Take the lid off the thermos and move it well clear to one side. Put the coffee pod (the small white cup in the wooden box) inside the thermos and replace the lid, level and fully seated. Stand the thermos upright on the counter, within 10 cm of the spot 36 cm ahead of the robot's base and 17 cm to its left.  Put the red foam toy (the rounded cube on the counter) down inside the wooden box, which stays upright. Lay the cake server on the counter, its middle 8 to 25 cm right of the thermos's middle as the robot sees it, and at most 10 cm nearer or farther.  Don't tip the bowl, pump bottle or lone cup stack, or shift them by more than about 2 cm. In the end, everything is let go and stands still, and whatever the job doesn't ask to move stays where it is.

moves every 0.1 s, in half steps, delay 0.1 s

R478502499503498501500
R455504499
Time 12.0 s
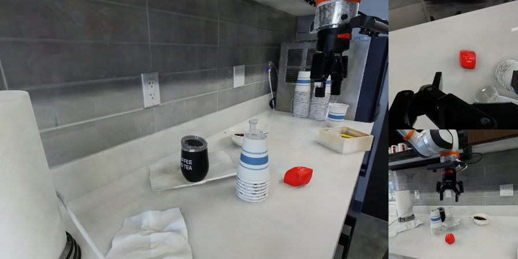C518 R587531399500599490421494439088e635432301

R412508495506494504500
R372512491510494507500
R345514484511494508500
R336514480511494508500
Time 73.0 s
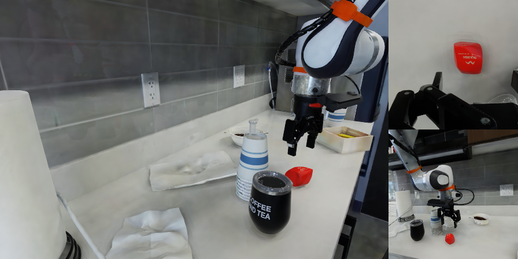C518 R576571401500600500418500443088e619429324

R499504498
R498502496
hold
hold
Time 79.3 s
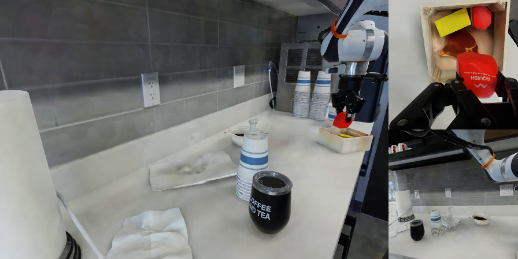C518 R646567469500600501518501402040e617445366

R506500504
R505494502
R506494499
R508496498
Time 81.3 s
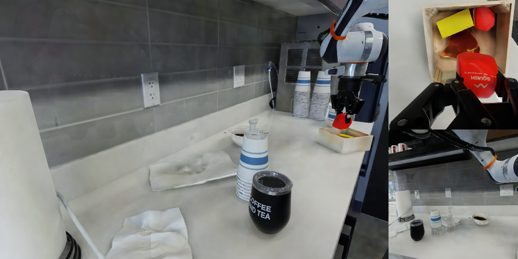C518 R646568470500600499519499402040e618447369

R503568505
R502572510
R502572510
R502562510
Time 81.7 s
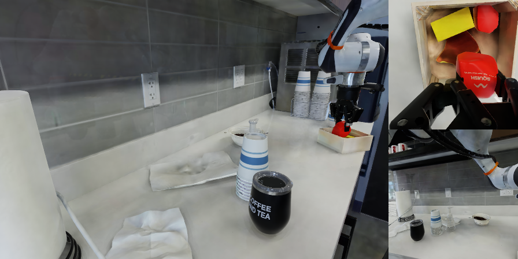C518 R646577469500600497519497402040e618450372

R502552510
R502532510506500499490
R501514513506500499490
R501504513506500499490
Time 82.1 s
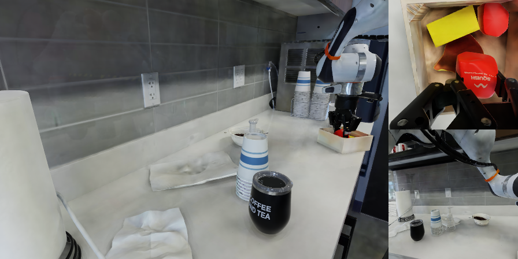C518 R646585469500600497519497402040e618454376

R501498511
R502498510
R502500508
R501500506
R501500506
R501500506
R501500506
R501500506
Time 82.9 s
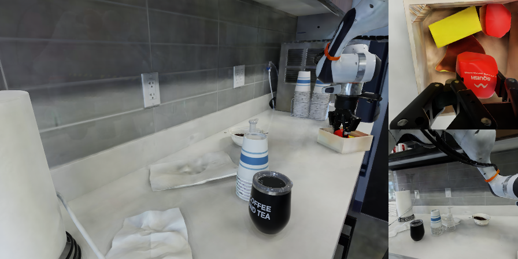C518 R646585469500600498519498402040e618454376

R500502504
hold
R499504498
R500504496
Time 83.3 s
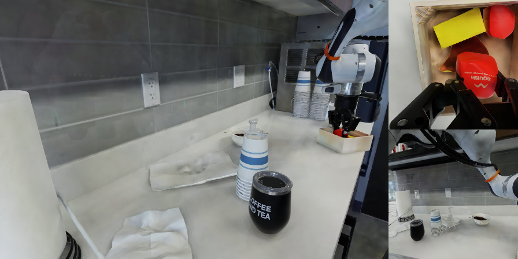C518 R647584471500600500519500402040e618454376

R500504496
R500502496
R500502496
R500502496
R500500496500500500528
R500500496500500500528
R500500496500500500528
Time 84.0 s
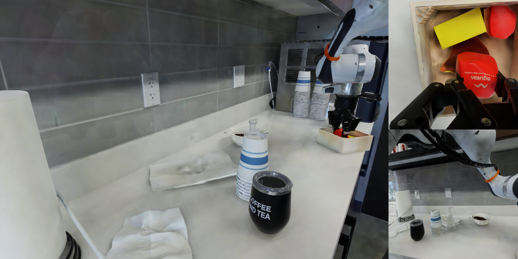C518 R647585471500600500519500402044e617454376

R500502496500500500520
R500502496500500500510
R500502496
R498480496
